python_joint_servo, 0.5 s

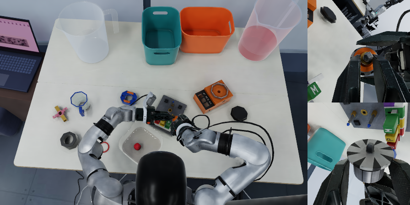R joints -114 -70 96 -37 -63 -38 45, 291 -64 150, 67 22 -71, -64 65 -40, 42. L joints -64 40 -46 20 -95 42 -39, 302 -40 160, 3 -100 -8, -63 -8 78, 13. Camera -16 21 990, 41 1 -91, 5 -100 1
right.servo_j([-1.982, -1.215, 1.669, -0.654, -1.105, -0.657, 0.786])
right.gripper.move(0.042)
left.servo_j([-1.109, 0.706, -0.804, 0.344, -1.664, 0.739, -0.687])
left.gripper.move(0.013)

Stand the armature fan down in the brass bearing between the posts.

right.servo_j([-2.146, -1.333, 1.627, -0.760, -0.945, -0.770, 0.822])
left.servo_j([-1.109, 0.707, -0.804, 0.344, -1.664, 0.741, -0.687])
left.gripper.move(0.000)
